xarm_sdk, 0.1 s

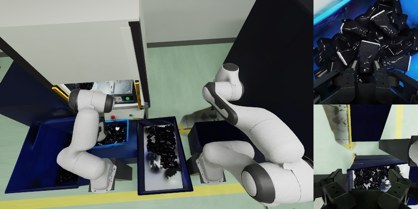R 324 -387 295, -4 0 -100, -100 2 4, 85. L 299 469 -137, 22 -21 -95, -60 -80 3, 29. Camera -121 -18 1128, 49 -1 -87, -7 -100 -2
right.set_servo_cartesian([323.6, -387.1, 295.3, 178.0, -0.3, -91.3])
right.set_gripper_position(850)
left.set_servo_cartesian([298.9, 469.2, -136.5, 178.0, -17.3, -36.5])
left.set_gripper_position(288)

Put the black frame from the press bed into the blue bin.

left.set_servo_cartesian([302.5, 476.5, -154.5, 179.9, -17.1, -37.6])
left.set_gripper_position(3)
